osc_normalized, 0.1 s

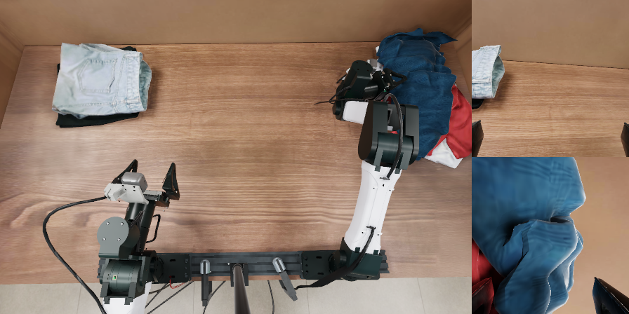R 529 -491 78, 21 -97 -9, 3 -9 100, 65. L 241 221 189, 98 -16 -9, -15 -98 13, 95. Camera 62 27 790, 31 -1 -95, -2 -100 0

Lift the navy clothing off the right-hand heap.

[0.005, -0.004, 0.006, 0.000, 0.000, 0.008, 0.08, 0.000, 0.000, 0.000, 0.000, 0.000, 0.000, -1.00]
